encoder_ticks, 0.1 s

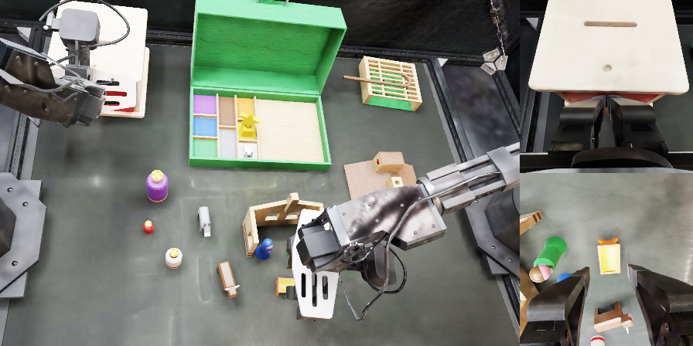R joints 12 29 -5 -1 65 -160, -93 -7 44, 0 0 -100, -99 15 0, 37. L joints 27 -17 62 67 44 -112, 230 304 80, 69 -2 -72, -2 -100 1, 0. Camera -260 191 700, 46 -21 -86, -10 -98 19
2184,2377,1996,2040,2789,232,37,2352,1854,2749,2812,2552,768,0

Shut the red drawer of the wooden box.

2190,2383,1997,2039,2783,216,36,2355,1857,2742,2825,2551,768,0
